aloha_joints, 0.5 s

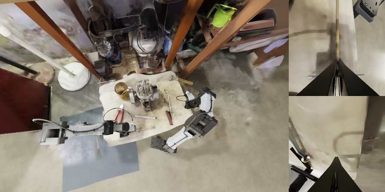R joints -25 129 99 -76 -6 -48, 335 -444 28, -20 22 -95, 34 -90 -28, 0. L joints -75 92 39 -8 15 -14, 46 -26 25, -12 -52 -85, -88 -34 33, 7. Camera 136 -127 877, 25 5 -97, 20 -98 0
[-1.308, 1.597, 0.674, -0.146, 0.259, -0.251, 0.07, -0.432, 2.253, 1.721, -1.320, -0.111, -0.832, 0.00]

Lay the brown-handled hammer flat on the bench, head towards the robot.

[-1.307, 1.599, 0.676, -0.145, 0.252, -0.248, 0.00, -0.432, 2.253, 1.721, -1.320, -0.111, -0.832, 0.00]
